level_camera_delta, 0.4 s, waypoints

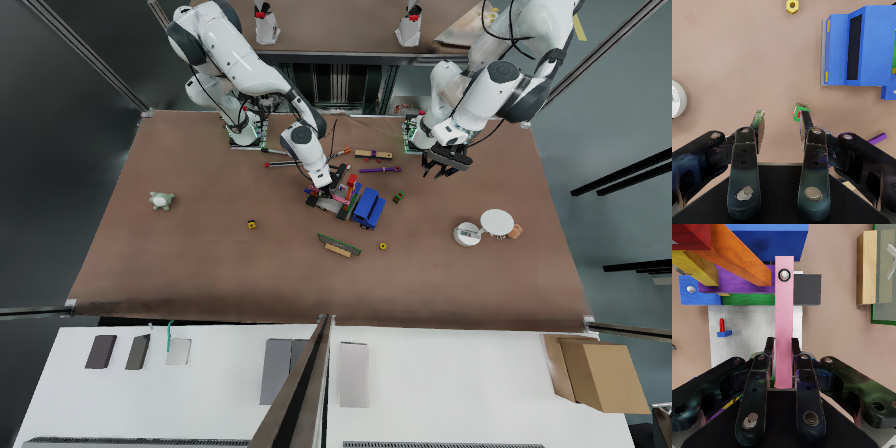R -20 877 432, 25 96 -12, -43 0 -90, 18. L 352 687 419, -8 98 -19, -90 0 44, 32. Camera 1053, 0 95 31, 100 0 0

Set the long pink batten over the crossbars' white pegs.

R499503502501500502516 L500500500500500500500
